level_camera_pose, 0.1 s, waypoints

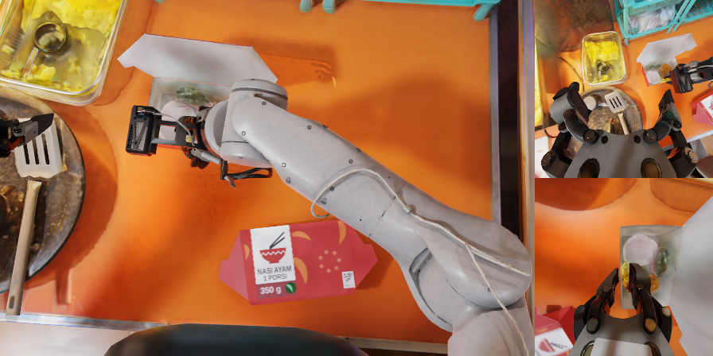R -127 949 295, -47 87 18, 13 -14 98, 17. L -336 743 288, 28 58 76, 93 1 -36, 121. Camera 1021, 0 97 24, 100 0 0
R468737324453587518513486598017 L416686322528558576593501464121

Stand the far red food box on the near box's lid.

R468741323454587518513487598017
